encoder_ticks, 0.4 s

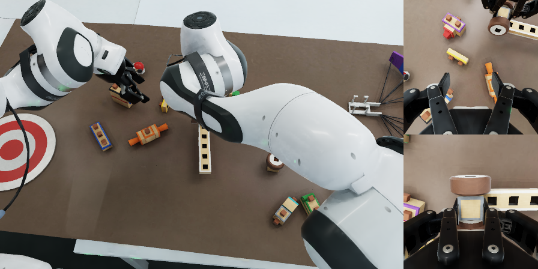R joints 65 34 -29 -86 18 115 117, 506 63 67, 0 -2 -100, -99 -12 0, 32. L joints -5 -7 -13 -134 -40 137 83, 522 232 141, 16 -45 -88, -93 -37 2, 69. Camera -7 8 859, 49 6 -87, 10 -99 -1
2783,2440,1713,1068,2250,3356,3382,32,1995,1964,1903,522,1593,3607,2988,69

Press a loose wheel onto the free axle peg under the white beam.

2785,2494,1704,1127,2232,3318,3416,0,1996,1970,1903,528,1598,3608,2985,69
